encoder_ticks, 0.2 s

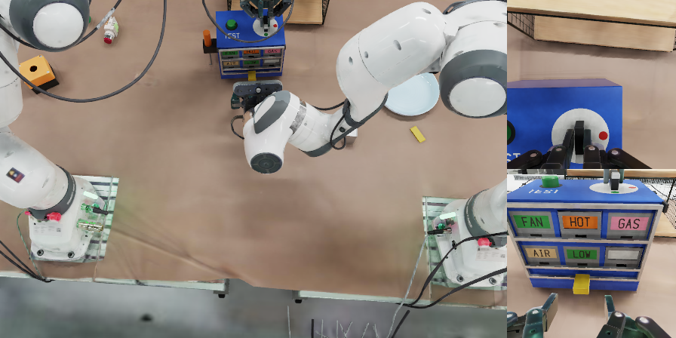R joints 52 38 22 -113 -103 118 143, 351 50 63, 86 10 -50, 12 -99 1, 53. L joints -30 32 -19 -91 10 122 -57, 487 30 175, 0 0 -100, 12 -99 1, 10. Camera -250 19 1061, 34 2 -94, 6 -100 0
2639,2484,2301,764,873,3387,3673,53,1711,2408,1837,1017,2160,3436,1400,10

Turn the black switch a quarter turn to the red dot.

2635,2526,2287,814,862,3395,3664,54,1711,2408,1837,1018,2160,3435,1400,0
